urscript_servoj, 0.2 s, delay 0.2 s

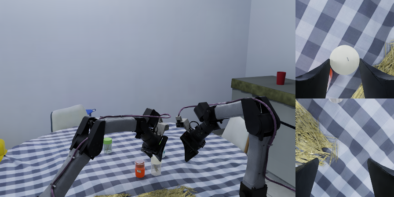R joints 13 87 66 -36 -27 -34, 334 -231 124, 36 55 -75, 83 -56 -1, 83. L joints -50 138 127 -36 -2 -1, 397 -93 97, 47 -50 -72, -74 -67 -2, 49. Camera -832 165 676, 96 -17 -23, -18 -98 0
servoj([0.2342, 1.5142, 1.1456, -0.6334, -0.4640, -0.6003]) # right
rq_move(13) # right
servoj([-0.8706, 2.4024, 2.2162, -0.6226, -0.0336, -0.0150]) # left
rq_move(112) # left

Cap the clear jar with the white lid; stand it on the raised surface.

servoj([-0.8491, 2.4343, 2.2348, -0.5918, -0.0075, -0.0019]) # left
rq_move(237) # left
